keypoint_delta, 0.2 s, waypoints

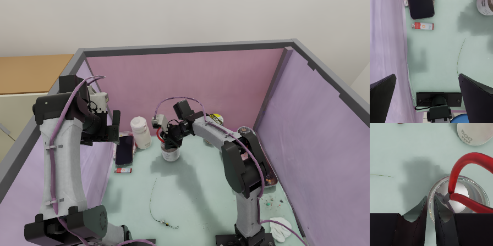R -92 680 477, -75 66 5, 12 5 99, 8. L -278 498 372, -3 88 47, 100 0 5, 87. Camera 806, -1 74 67, 100 1 0

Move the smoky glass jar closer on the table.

R500490504499499514497497497 L500500500
